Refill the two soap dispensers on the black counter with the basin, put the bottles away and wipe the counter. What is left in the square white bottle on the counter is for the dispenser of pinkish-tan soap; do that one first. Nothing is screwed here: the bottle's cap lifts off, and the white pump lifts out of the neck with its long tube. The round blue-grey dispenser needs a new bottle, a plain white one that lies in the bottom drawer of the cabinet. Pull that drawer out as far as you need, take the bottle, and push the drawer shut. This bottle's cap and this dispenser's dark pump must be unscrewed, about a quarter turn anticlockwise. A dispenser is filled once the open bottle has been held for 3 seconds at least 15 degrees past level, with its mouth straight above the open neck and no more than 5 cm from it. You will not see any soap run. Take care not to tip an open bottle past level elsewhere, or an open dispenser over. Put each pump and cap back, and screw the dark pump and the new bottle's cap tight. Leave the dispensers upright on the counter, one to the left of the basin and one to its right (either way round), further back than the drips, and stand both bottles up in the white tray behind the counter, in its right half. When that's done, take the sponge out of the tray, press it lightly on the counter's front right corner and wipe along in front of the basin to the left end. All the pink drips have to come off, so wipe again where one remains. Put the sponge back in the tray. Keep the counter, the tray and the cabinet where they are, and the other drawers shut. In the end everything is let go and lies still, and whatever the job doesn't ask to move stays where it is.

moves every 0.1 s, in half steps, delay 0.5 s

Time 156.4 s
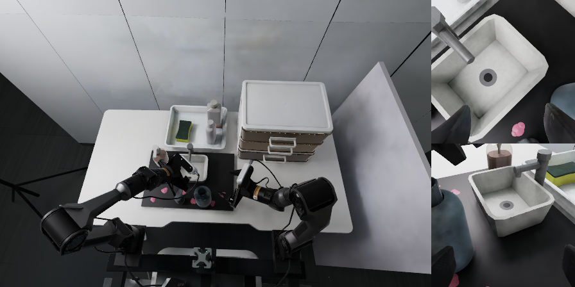C563 R501734324418540542545500589093 L460730331538585537569501428063

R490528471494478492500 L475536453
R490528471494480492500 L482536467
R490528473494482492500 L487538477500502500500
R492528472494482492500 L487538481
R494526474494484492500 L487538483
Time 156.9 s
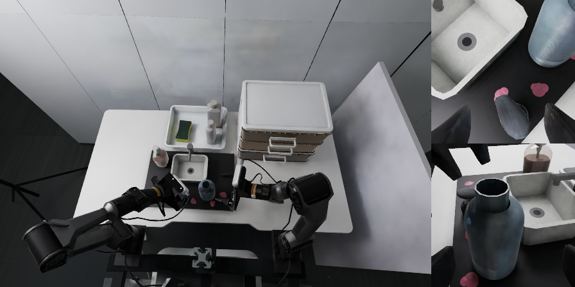C563 R495734319411539522524498597093 L454737316542583536566499425063

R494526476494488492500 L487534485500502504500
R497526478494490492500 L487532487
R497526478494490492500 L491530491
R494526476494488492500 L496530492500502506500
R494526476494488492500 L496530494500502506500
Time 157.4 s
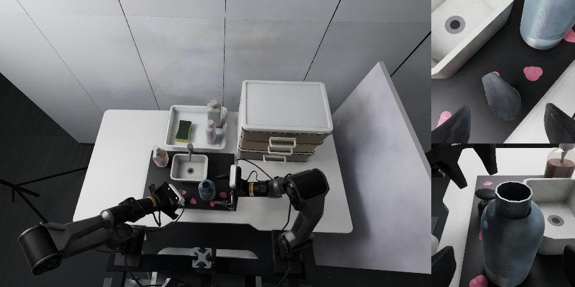C563 R492735317408538511510497599093 L452742311545581537565499424063

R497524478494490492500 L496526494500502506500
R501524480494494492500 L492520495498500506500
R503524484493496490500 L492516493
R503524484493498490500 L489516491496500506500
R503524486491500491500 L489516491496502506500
